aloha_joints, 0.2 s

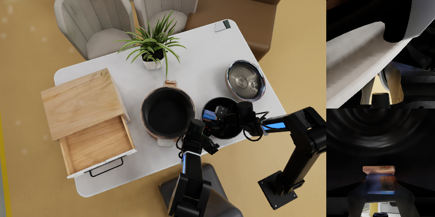R joints -3 119 39 31 -31 -35, 383 -179 121, 54 52 -66, -69 72 1, 35. L joints -41 127 70 3 27 117, 330 -110 146, 11 -66 -75, 20 -72 66, 11. Camera 271 151 1064, 26 -11 -96, -39 -92 0
[-0.712, 2.209, 1.226, 0.048, 0.464, 2.047, 0.13, -0.045, 2.074, 0.685, 0.533, -0.544, -0.615, 0.42]

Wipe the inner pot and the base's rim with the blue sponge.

[-0.718, 2.210, 1.232, 0.040, 0.466, 2.046, 0.00, -0.052, 2.070, 0.689, 0.509, -0.585, -0.654, 0.00]
